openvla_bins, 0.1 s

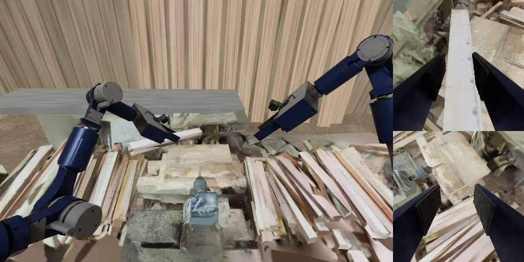R 203 3 579, -49 54 68, 50 -46 73, 42. L -89 20 727, 60 36 71, 51 51 -69, 33. Base. Camera 494, 1 -85 -53

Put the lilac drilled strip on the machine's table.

128 128 128 128 128 128 123 137 135 133 128 138 129 1 128 128 128
